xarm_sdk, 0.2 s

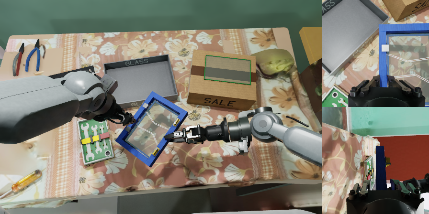R 346 -9 143, -2 97 -24, -2 24 97, 46. L 419 112 133, 13 -32 -94, -63 -76 17, 18. Camera 117 26 916, 41 -1 -91, -4 -100 0
right.set_servo_cartesian([345.8, -8.8, 142.9, 104.0, 1.1, -178.6])
right.set_gripper_position(439)
left.set_servo_cartesian([418.6, 112.4, 133.0, 169.5, -17.6, -36.5])
left.set_gripper_position(170)

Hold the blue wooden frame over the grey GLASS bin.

right.set_servo_cartesian([345.9, -6.6, 142.8, 104.0, 1.0, -178.7])
right.set_gripper_position(436)
left.set_servo_cartesian([418.5, 112.4, 132.9, 169.5, -17.6, -36.5])
left.set_gripper_position(0)
